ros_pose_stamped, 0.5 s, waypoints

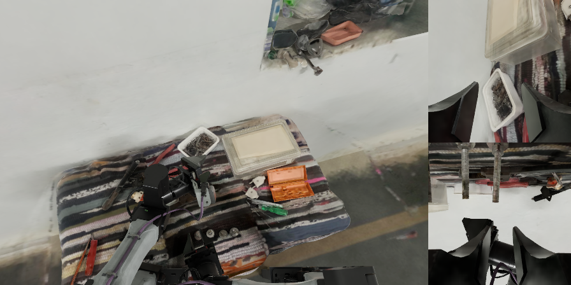R 119 100 121, 64 24 -73, -34 94 1, 28. L 324 74 151, 53 -81 -25, -64 -19 -74, 55. Camera 50 38 875, 44 1 -90, 0 -100 -1
right_pose: {position: {x: 0.1191, y: 0.0998, z: 0.1211}, orientation: {x: -0.158, y: 0.917, z: 0.068, w: 0.360}}
right_gripper: {position: 0.0285}
left_pose: {position: {x: 0.3243, y: 0.0740, z: 0.1515}, orientation: {x: 0.471, y: -0.636, z: 0.611, w: 0.037}}
left_gripper: {position: 0.0552}

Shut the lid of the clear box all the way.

finished: true
